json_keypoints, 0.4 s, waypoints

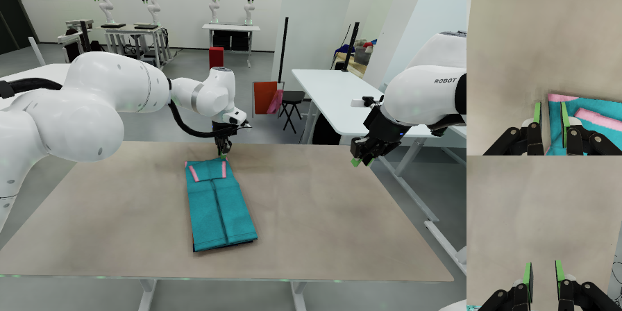R 418 -385 185, 17 4 -98, 16 -99 -1, 34. L 650 33 24, 0 0 -100, -91 -42 0, 23. Camera -76 6 578, 79 -3 -61, -1 -100 3
{"right": {"points": [397.0, -389.5, 302.7, 413.7, -358.3, 184.9, 422.1, -411.7, 184.4]}, "left": {"points": [650.3, 33.3, 144.2, 630.9, 24.3, 24.2, 669.6, 42.3, 24.2]}}

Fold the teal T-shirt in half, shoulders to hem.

{"right": {"points": [396.7, -389.5, 303.0, 413.3, -358.1, 185.2, 421.9, -412.0, 184.7]}, "left": {"points": [649.8, 32.9, 140.4, 631.8, 24.5, 20.3, 668.6, 41.8, 20.5]}}
